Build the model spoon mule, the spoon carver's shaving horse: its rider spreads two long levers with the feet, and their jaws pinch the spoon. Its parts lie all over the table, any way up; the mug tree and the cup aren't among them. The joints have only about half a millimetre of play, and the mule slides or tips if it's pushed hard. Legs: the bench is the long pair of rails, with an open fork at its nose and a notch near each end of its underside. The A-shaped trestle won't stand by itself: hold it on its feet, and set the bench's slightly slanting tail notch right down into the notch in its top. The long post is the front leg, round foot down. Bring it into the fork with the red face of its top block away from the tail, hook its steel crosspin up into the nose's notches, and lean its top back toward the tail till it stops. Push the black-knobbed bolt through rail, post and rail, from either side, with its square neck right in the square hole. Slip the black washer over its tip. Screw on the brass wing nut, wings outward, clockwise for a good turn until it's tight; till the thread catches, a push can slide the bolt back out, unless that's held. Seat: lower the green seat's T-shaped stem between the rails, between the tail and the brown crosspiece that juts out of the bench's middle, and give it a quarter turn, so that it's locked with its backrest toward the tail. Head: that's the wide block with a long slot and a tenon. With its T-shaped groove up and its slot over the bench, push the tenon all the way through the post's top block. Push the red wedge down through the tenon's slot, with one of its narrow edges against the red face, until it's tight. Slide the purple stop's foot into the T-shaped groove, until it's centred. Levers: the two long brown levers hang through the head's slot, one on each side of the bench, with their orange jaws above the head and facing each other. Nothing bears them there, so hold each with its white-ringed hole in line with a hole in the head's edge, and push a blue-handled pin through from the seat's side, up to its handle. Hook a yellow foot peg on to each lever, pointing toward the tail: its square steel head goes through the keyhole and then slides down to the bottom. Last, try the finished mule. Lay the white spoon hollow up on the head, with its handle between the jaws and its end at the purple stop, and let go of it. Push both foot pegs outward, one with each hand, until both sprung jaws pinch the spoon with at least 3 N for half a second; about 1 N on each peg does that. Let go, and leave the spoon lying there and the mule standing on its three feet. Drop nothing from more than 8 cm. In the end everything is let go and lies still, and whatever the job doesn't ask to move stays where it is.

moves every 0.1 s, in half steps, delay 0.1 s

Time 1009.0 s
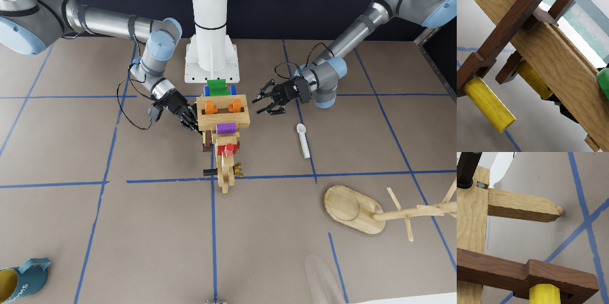C565 R490655340572537441455589502022 L535648365412537470453434559042

R498506501
R498504501
R498504501
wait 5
R500504500
R500504500
R500506500
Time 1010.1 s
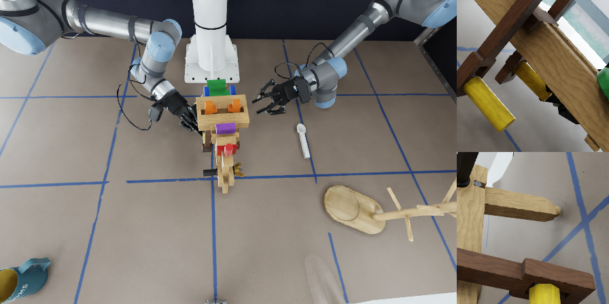C565 R490656340572538442455589502022 L535648365412537470453434559042

R501506502
R501508502
R501508502
R501508502
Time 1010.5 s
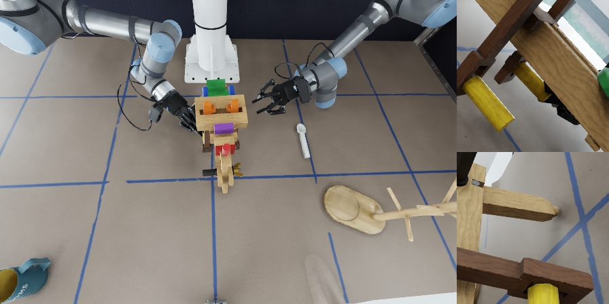C565 R490657340572537441455589502022 L535648365412537470453434559042

R501510502
R501510502499500498490
R501510502
R499510502
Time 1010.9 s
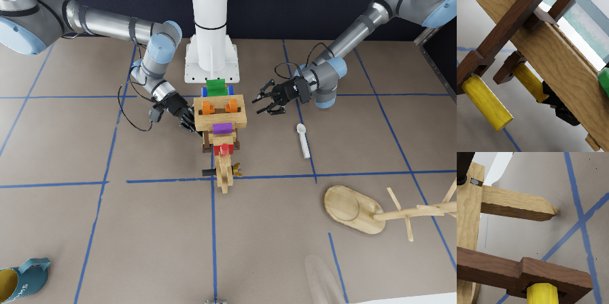C565 R490657340572537441456590502022 L535648365412537470453434559042

R499512502
R499510502
R497510503
R497508503
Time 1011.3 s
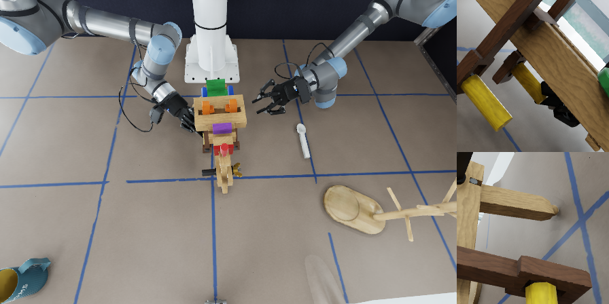C565 R490658340572536441456590502022 L535648365412537470453434559042

R497506503
R497506503
R497506503
R497506503
R497506503
R497506503
R497506503
R497506503
R497506503
R497506503
R497506503
R497502503
R497498503
R497496503
R497492503
R499490502
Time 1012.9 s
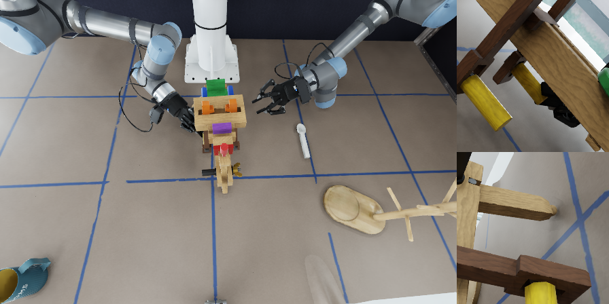C565 R490658340572536441456590502022 L535648365412537470453434559042

R501486502
R502486501
R502484501
R502486499
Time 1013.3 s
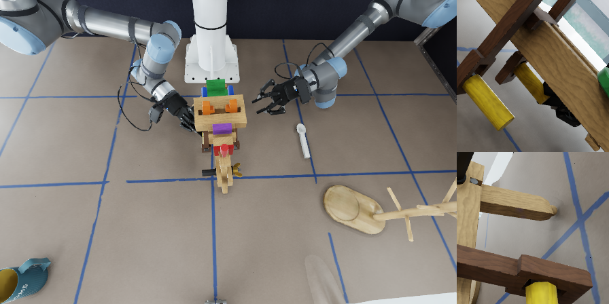C565 R489657341572537441456590502022 L535648365412537470453434559042

R502490499
R504492499
R503492497
R503494497
